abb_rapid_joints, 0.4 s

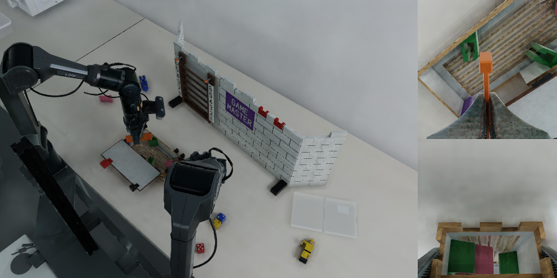R joints 31 116 -53 78 39 51, 261 3 31, -3 68 -73, -100 -4 0, 84. L joints -30 96 -57 -2 58 7, 246 162 83, -3 1 -100, -57 -82 0, 3. Camera -108 -512 1010, 43 43 -79, 70 -71 -1
T_ROB_R: MoveAbsJ [30.8,116.0,-52.7,78.5,39.4,51.4], vmax, fine, tool0;
T_ROB_R: g_MoveTo 84.3;
T_ROB_L: MoveAbsJ [-29.9,96.4,-57.3,-1.6,58.0,7.4], vmax, fine, tool0;
T_ROB_L: g_MoveTo 3.4;

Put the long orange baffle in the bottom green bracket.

T_ROB_R: g_MoveTo 43.2;
T_ROB_L: MoveAbsJ [-28.5,96.9,-56.3,-1.3,55.8,5.9], vmax, fine, tool0;
T_ROB_L: g_MoveTo 0.0;
